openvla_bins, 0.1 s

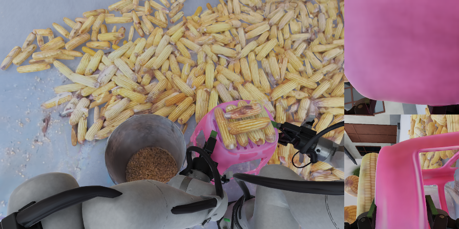R 395 53 886, -86 -40 31, 10 48 87, 65. L 157 90 862, 38 -76 53, -13 52 84, 67. Camera 1099, 0 -50 -86

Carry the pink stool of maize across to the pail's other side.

127 115 121 127 126 125 77 127 118 120 127 126 125 78
